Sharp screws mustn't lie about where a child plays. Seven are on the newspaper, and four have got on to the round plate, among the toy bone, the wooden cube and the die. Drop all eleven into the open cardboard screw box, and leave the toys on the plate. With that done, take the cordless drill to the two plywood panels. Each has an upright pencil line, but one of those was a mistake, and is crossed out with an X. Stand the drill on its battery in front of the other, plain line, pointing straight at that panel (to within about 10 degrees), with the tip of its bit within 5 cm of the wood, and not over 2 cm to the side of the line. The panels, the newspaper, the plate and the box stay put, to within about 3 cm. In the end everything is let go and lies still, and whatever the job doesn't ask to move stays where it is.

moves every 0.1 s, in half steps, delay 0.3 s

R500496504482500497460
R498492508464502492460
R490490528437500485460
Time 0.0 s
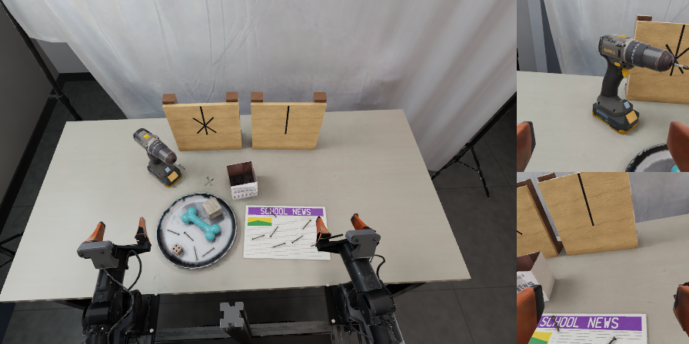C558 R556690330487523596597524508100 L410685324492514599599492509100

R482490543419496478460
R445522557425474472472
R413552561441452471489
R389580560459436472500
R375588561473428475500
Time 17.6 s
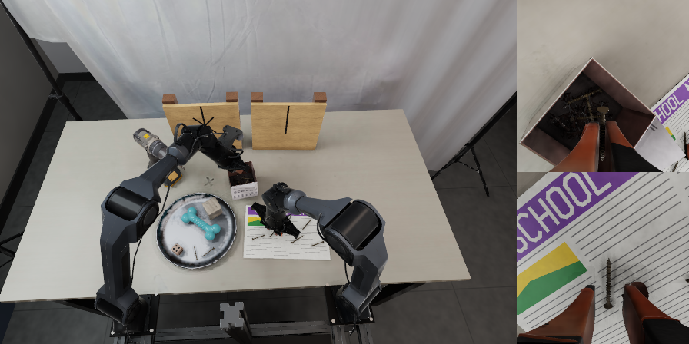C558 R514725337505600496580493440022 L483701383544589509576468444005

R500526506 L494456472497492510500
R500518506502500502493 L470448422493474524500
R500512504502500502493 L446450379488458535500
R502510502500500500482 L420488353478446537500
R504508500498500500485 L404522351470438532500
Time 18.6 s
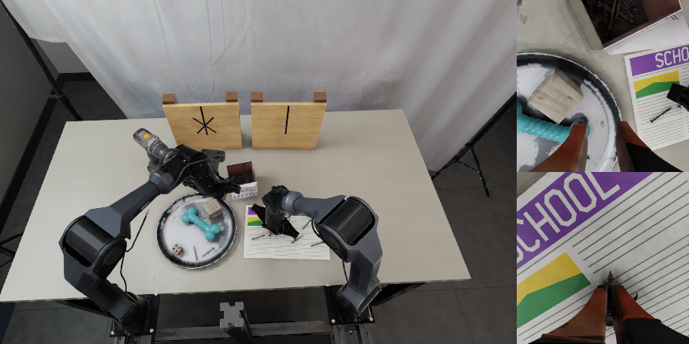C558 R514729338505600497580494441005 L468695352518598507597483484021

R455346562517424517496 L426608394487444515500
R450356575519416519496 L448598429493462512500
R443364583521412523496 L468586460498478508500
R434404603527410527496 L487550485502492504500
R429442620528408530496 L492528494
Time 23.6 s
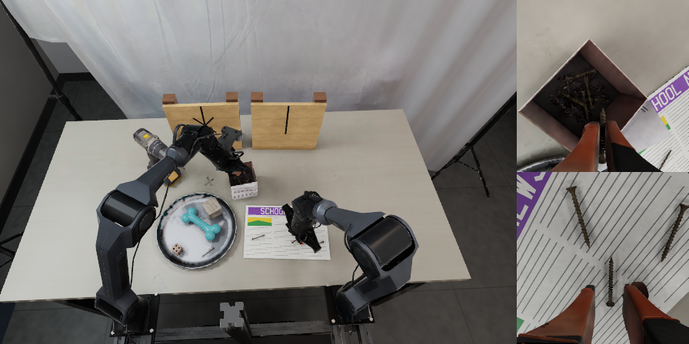C558 R531725331503600495553494415022 L482699380539592508580471447005

L505484510504500494496
L503484510504500494496
L504484508504500494496
L502488508
L502490506
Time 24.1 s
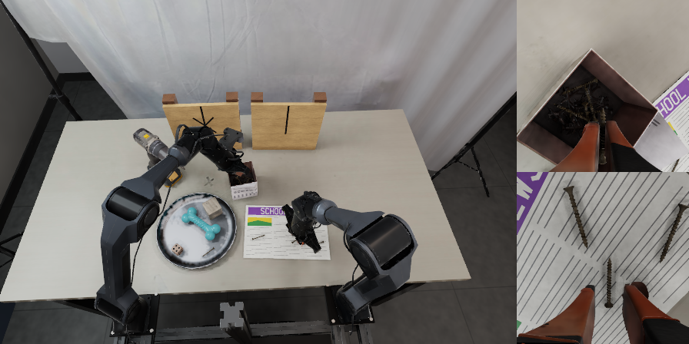C558 R531725331504600494553493415022 L483702382542590507576468444005

L500492504
L500494502
L500496500
L500496500
hold
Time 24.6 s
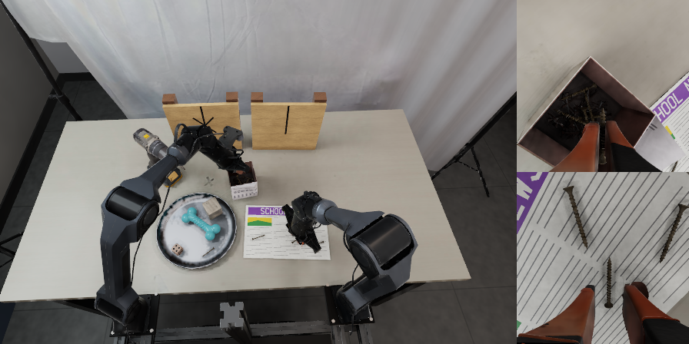C558 R531725331504600494553493415022 L483701383544589508576467443005

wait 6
R504512502 L500500500500498500518
R506526502 L500500500500498502518
R506530502 L497478488502500504512
R500526504 L491460475502504508500
R498516504502498500493 L472450428503510522500
R498510504502498500493 L456452383504514536500
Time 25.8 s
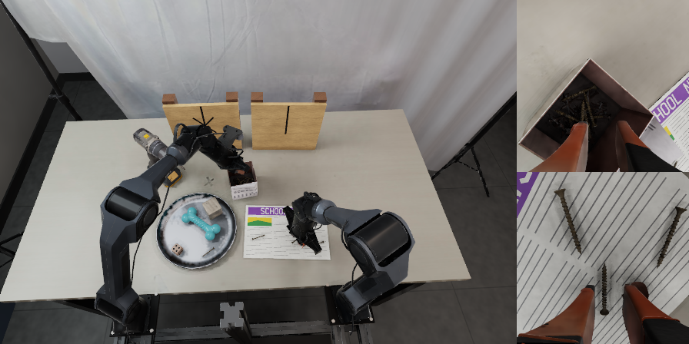C558 R532727331504600493553492415022 L483700383545589509576468443021

R498506502500500500482 L440488351498518544500
R498506500500500500485 L430522342494518544500
R496474502500494500500 L426560348488516541500
R489442509500488502500 L426580354486514537500
R464406542508458506500 L431592362486514533500
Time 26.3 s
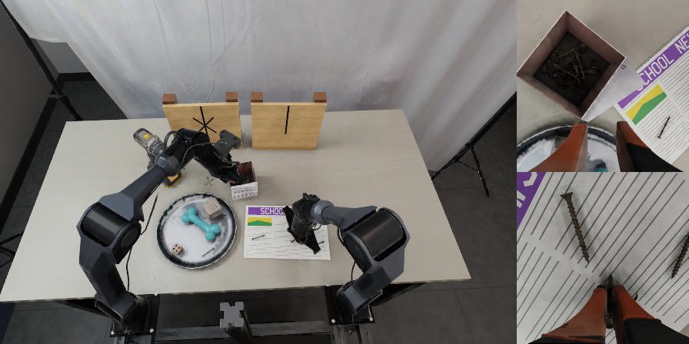C558 R532730332503600496553495415005 L478689366530595510575483436021

R440378577517432513496 L437598370488514531500
R421370598523412517496 L448612389492516528500
R412370603525404521496 L457622406495518526500
R406376603527400521496 L473610442499512518500
R402384603527396521496 L484592471499508510500
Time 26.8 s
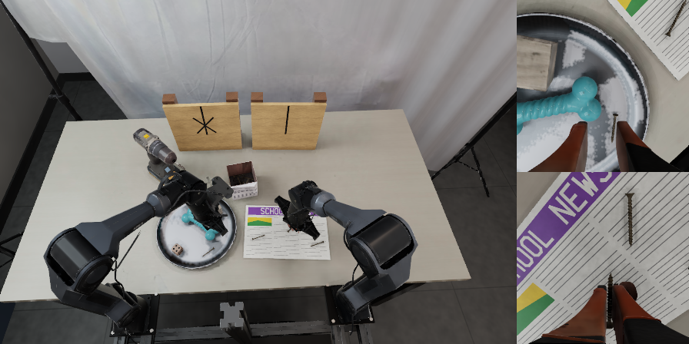C558 R526717340500600500572500430005 L465705336508600499570493429021

R394404606531392520496 L491558489500502506500
R388420610535388520496 L492534494
R384472602537384516496 L494518494
R383514594539382514496 L492514494498502506500
R410544563532410510496 L490514491498502506500
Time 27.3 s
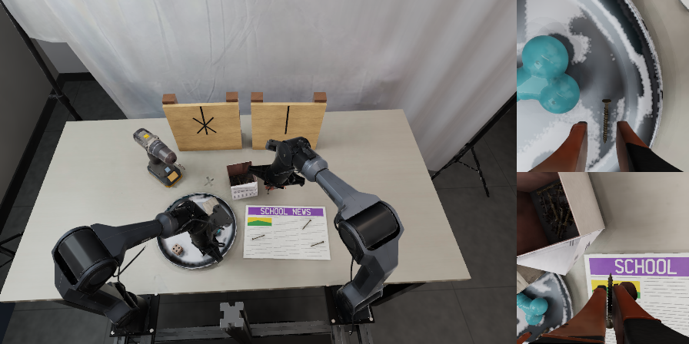C558 R509696363480597512598521496005 L462721327501600498566498425021

R438554539524438507496 L490514491498502506500
R463528518516468505496 L492510494
R475500513512484505496 L494506496
R483484509510494507496 L496504498
R486480507508496506496
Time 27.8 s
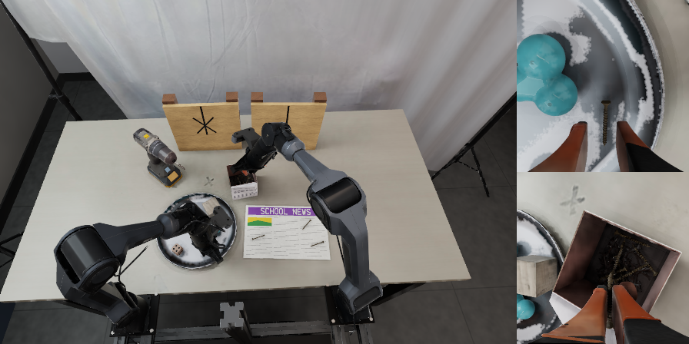C558 R494704379465593510579523557005 L462722326500600498566498425021

R488482507506498506496
R490482505506498504496
R490484505506498504496
R492486504
R494488502
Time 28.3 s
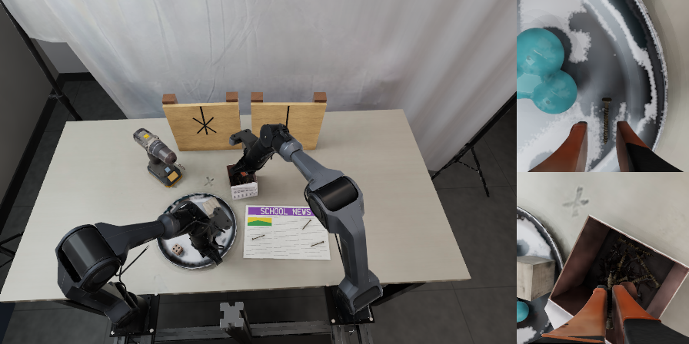C558 R492705380464593510576523561005 L461723326499600497566499425021

R498492502
R500494500
R500496500
hold
hold
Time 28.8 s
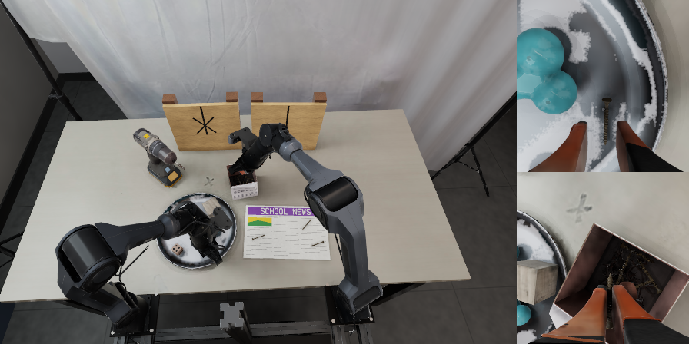C558 R491704381462592512575523562005 L461723326499600497566499425021

hold
R500500500498500500518 L500512500
R500500500498500500518 L500526500
R512480493494508498512 L500530500
R525462483488516495500 L500528500
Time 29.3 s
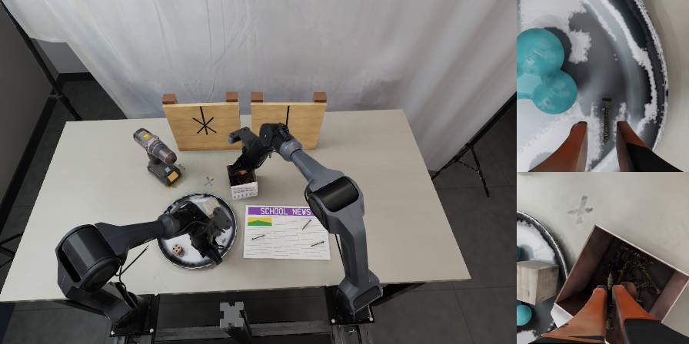C558 R491704381462592512575523562007 L461723326499600497566499425021

R564454457472548490500 L502520500500500500492
R604454437461576484500 L502514500500500500492
R629484419455598482500 L502508500500500500482
R637516407455608480500 L500508500500500500486
R634548401461610480500 L498478500
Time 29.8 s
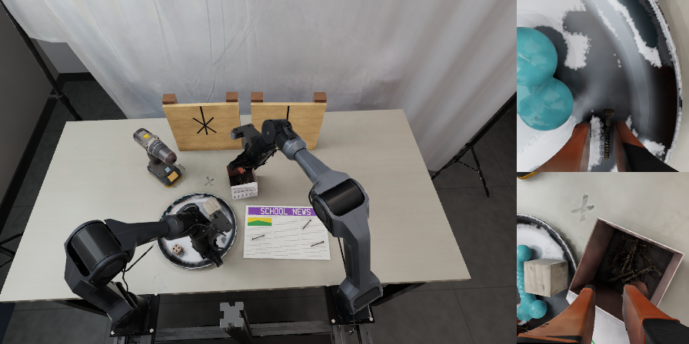C558 R497695375466593511586526544022 L461728326498600497565499424014

R630566401467610478500 L498446502498498500500
R623578405473608479500 L501408510494490492500
R621582406477606479500 L505378518491484485496
R619584406481606481500 L523376549493484480496
R619582404483606481500 L542382576497486476496
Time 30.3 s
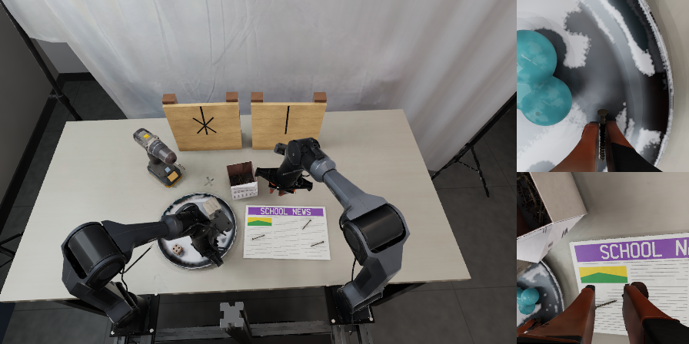C558 R518699355484599503595517475022 L461724326499600497566499425005

R613586406485602481500 L553394601507488474496
R607590408485598481500 L556404613511490477496
R580584432489572485500 L556414619511490477496
R552574457493546490500 L553418623511492475496
R527546481498522494500 L553434629510490468496
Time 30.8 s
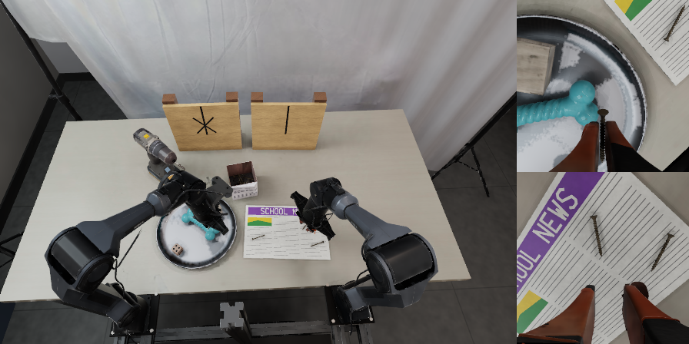C558 R539714334498600497554498416022 L468702341514599500573490432005

R515526491498510494500 L553448633508488464496
R513514491496504496500 L551496627500486466496
R511512489494502496500 L551534623494486466496
R511512487492500496500 L537552588493488476496
R511512485492502496500 L525552557497492482496
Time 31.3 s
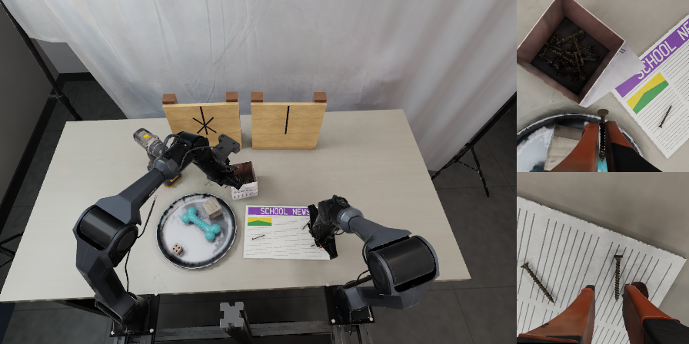C558 R545723329500600497530497405022 L479690371534593510576479438005

R511510489494500496500 L514522531501496490496
R506506492 L509498517502500492496
R504504496 L506488508502500494496
L506484508504500494496
L504484508504500496496
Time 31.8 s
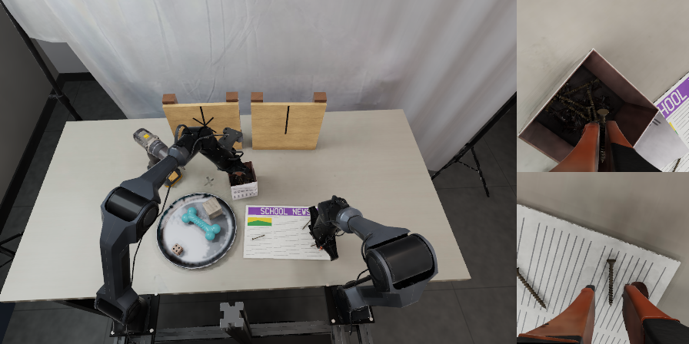C558 R546725328502600494530494405022 L483702382542590507577469444005

L504484508
L504486506
L502490504
L500494502
L500496502
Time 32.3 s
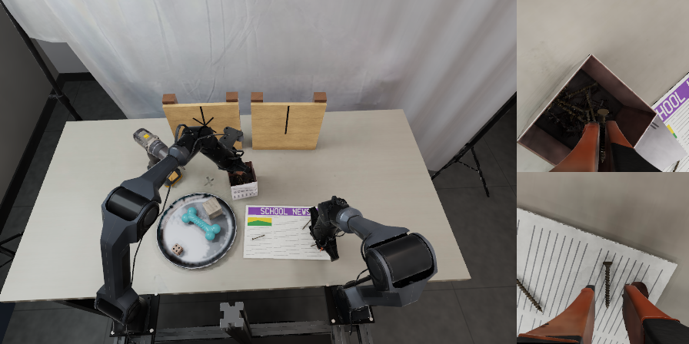C558 R546725328502600494530493405022 L483701383543590508576468444005

hold
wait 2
R496512500 L500498500500500500540
R490526499 L500498498500500500540
R490530499 L494478498504498500540
R492526502 L488460495506498502540
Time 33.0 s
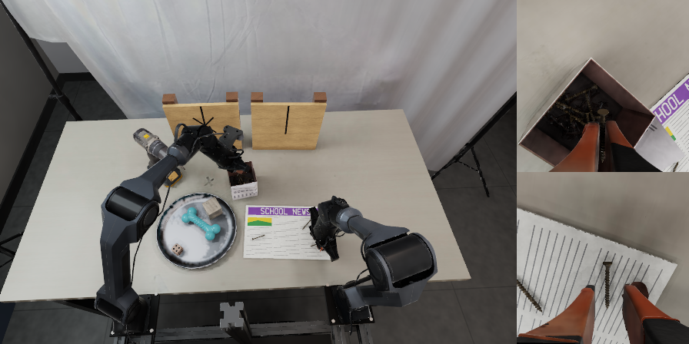C558 R546725327502600493530493405022 L484701383544590509576468444010

R494516502502500502493 L460432490521492511531
R496510502502500502493 L431414482533488520515
R496504502500500502482 L401408477549482525500
R496504498498500500485 L387408476559478523500
R492476502498494500500 L377420471565478518500
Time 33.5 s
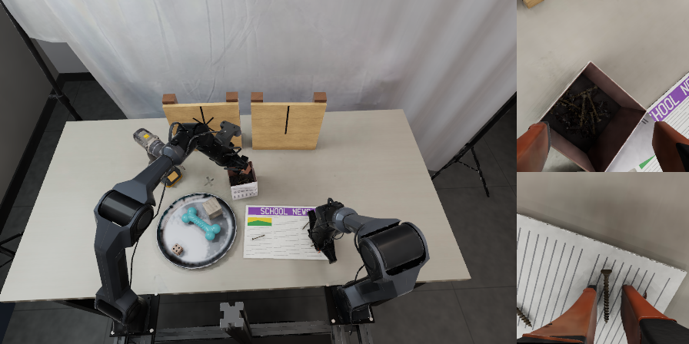C558 R546730327503600493530493405017 L480692382542589516578474443078

R485446509500488502500 L371426469567478514500
R454416540506460506500 L365442469570476508500
R424396572515432513496 L359450470572476504500
R397394591521412517496 L353468478572478502500
R385398596523402517496 L353480484570480502500
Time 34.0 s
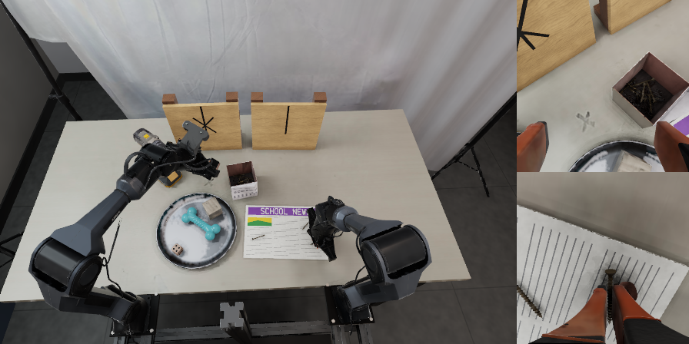C558 R545726329502600494533494406005 L457673373526578557587508451080

R381402596523398517496 L358504498558488505500
R381406596523396515496 L365524511546494506500
R381406594525398515496 L383556524522512501500
R379406594527398515496 L404584531500528496500
R375420591531392516496 L431610546485552487500
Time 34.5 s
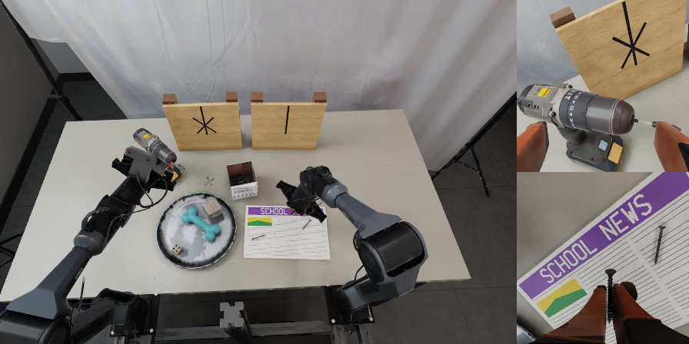C558 R527707349491599508580511441005 L425671367510543590593529476080

R371434591535388516496 L447618559481568483500
R371480581537384512496 L470606572489572481500
R372518571540384510496 L492600576497572484500
R401544545532410506496 L515576559501552490500
R430550526522438505496 L526554543502532494500
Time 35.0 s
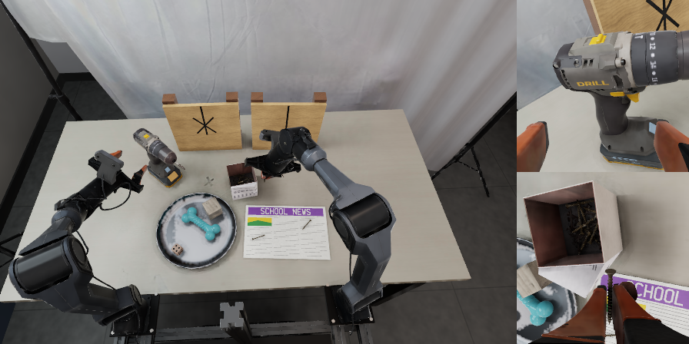C558 R504694373471595514594526521005 L401690381538541583583524450080

R459524514514468505496 L523530521500516496500
R473498511512484507496 L520516507498510498500
R480480507510492507496 L512510501498506498500
R482476507508496506496 L510510497
R482478505506496506496 L512510497496504496500
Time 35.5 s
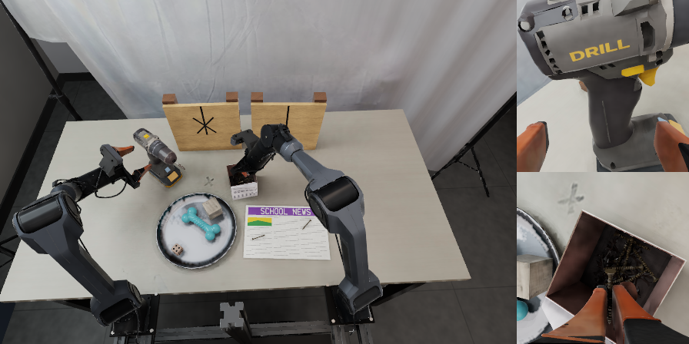C558 R494706380465593510577522560005 L401700391556538573571522434080

R484478503506496506496 L512510497496504496500
R486484501504496504496 L510510497
R492488500 L506506496
R496490502 L502504498
R500496500
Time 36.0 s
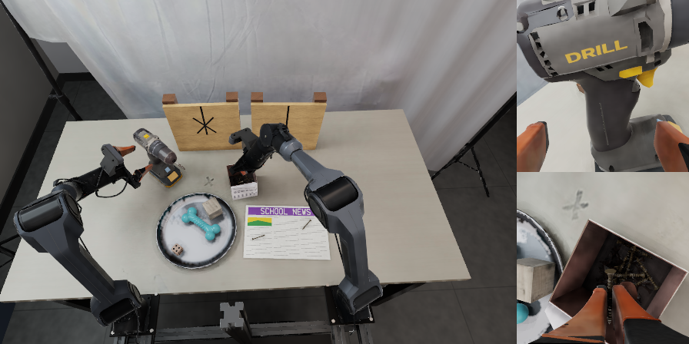C558 R492705380464592511576522561005 L402701391558538572571522433080

hold
hold
hold
R500498500500500500518
R500498500500500500518
R503476486504492496512
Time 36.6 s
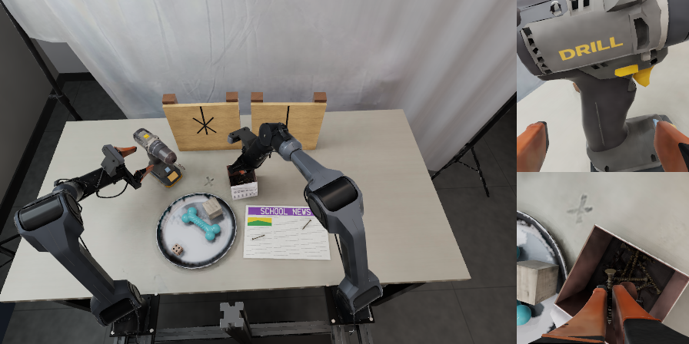C558 R491704381463592512575522562005 L402701391559538572570520432080

R506452472506484492500
R520442425517452475500
R534444382526422461500
R546490356529402453500
R550536346525396451500
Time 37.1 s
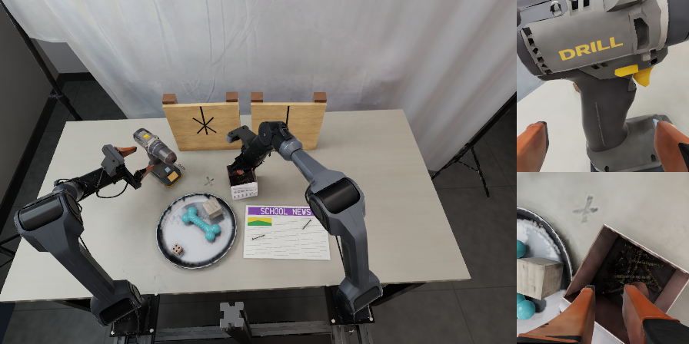C558 R491699379463592513572520567022 L402701391559538572570520432080

R549590362517400453500
R548620382512406457500
R543638404508412462500
R539644416504414466500
R527620445503438476500
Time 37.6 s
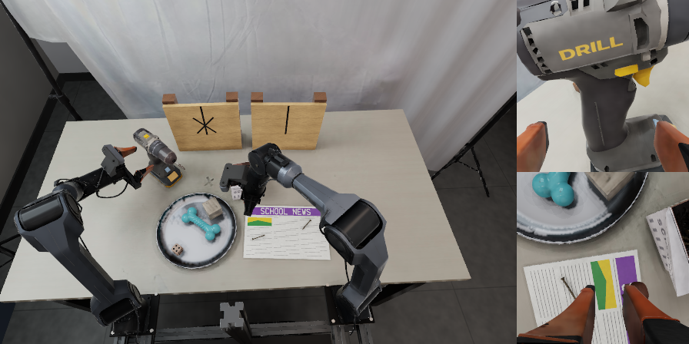C558 R498699351483598508515494599022 L402701391559538572570520432080

R520604469501460484500
R513566489500482492500
R510536499500492496500
R508518500
R508514498
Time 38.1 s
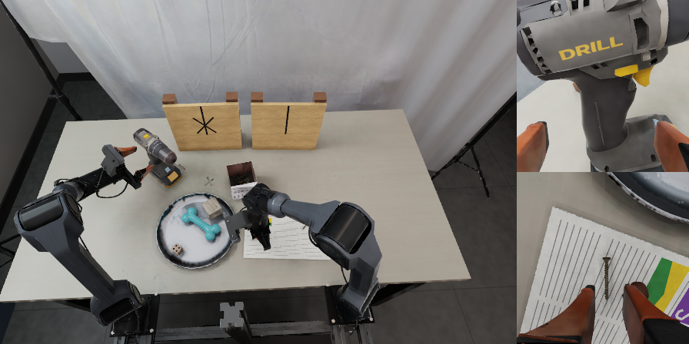C558 R502723338496600505467494594022 L402701391559538572570520432080

R510514499
R510514499
R510512499
R506508498
R504504500
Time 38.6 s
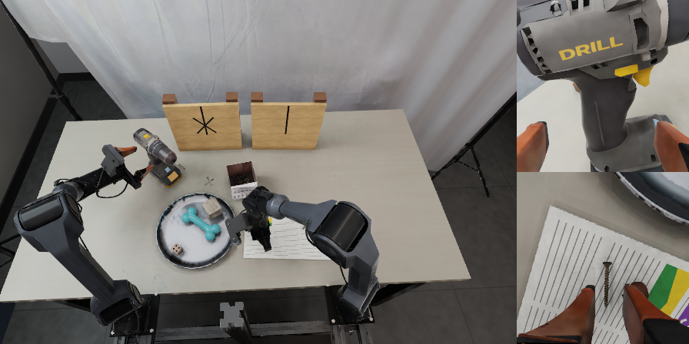C558 R502724338496600505466493594022 L402701391559538572570520432080

hold
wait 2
R504514502
R508526504
R506530504
R502528504
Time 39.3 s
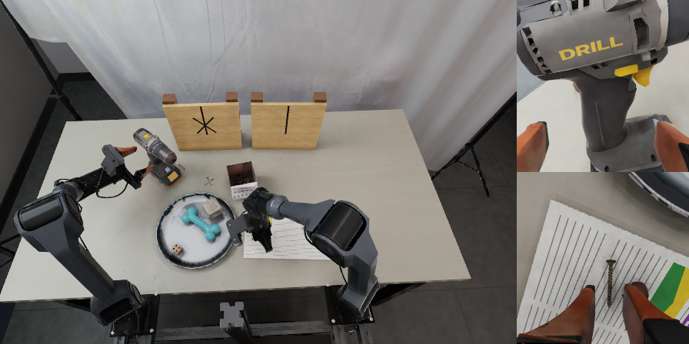C558 R503725338498600505465494594022 L402701391559538572570520432080

R500518502502502500493
R500512502502502500493
R500510500500502500482
R502510498498502500485
R500480502500504502500
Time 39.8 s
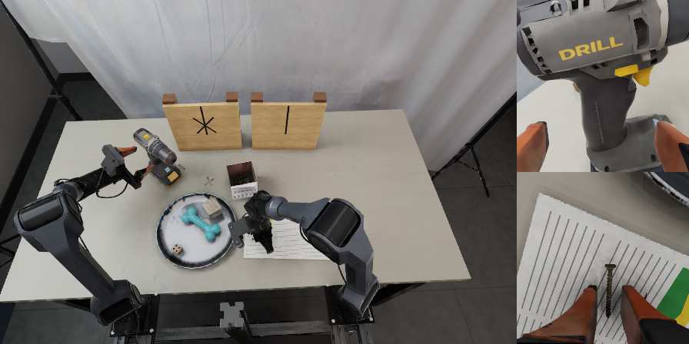C558 R504730339498600506465494593017 L402701391559538572570520432080

R498450504500508502500
R491404518501532512500
R482364535503554522496
R473350561500574530496
R468352574494582534496
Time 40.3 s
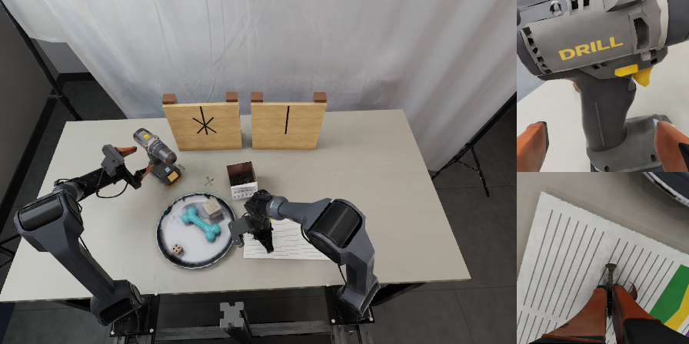C558 R504727339497600506466493594005 L402701391559538572570520432080

R465364592490582536496
R464374604486582537496
R462404616482582539496
R459436626478584541496
R459492620472584539496
